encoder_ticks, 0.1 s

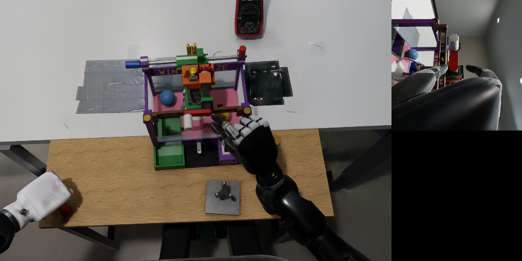R joints -29 -21 33 2 -60 -3 -48, 449 -33 225, 65 76 1, 0 -1 100, 30, tips -6 86 169, -6 140 177, -16 97 119, -34 98 119, -51 98 109. L joints -33 78 -59 -17 52 -3 -6, 353 340 12, 23 19 -95, 66 -76 0, 18, tips -14 97 169, -14 142 176, 1 103 122, 22 107 121, 38 110 118. Camera 149 -7 872, 40 1 -92, -3 -100 -3
1713,1812,2428,2074,1370,2019,1507,30,-6,86,169,-6,140,177,-16,97,119,-34,98,119,-51,98,109,1677,2940,1382,1854,2638,2017,1978,18,-14,97,169,-14,142,176,1,103,122,22,107,121,38,110,118

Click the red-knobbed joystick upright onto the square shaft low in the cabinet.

1729,1803,2427,2053,1368,2027,1512,36,-6,87,169,-6,140,177,-16,97,119,-34,98,119,-51,98,109,1677,2939,1380,1858,2644,2008,1986,23,-14,98,168,-14,142,176,1,103,121,22,107,121,38,110,118
